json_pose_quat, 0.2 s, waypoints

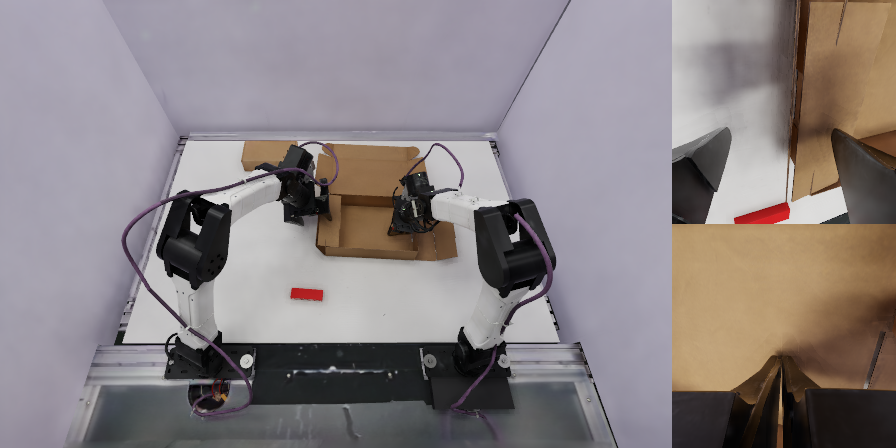R 365 -164 19, 36 25 -90, -5 -96 -29, 0. L 381 66 62, 28 -34 -90, -3 -94 34, 86. Camera -108 13 853, 51 -1 -86, 0 -100 1
{"right": {"position": [0.365, -0.164, 0.019], "rotation": [0.139, -0.973, 0.050, -0.179], "gripper": 0.000}, "left": {"position": [0.381, 0.066, 0.062], "rotation": [0.174, 0.975, 0.012, 0.140], "gripper": 0.086}}

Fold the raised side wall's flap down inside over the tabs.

{"right": {"position": [0.362, -0.166, 0.013], "rotation": [0.131, -0.975, 0.050, -0.171]}, "left": {"position": [0.384, 0.056, 0.060], "rotation": [0.225, 0.962, 0.015, 0.153], "gripper": 0.075}}
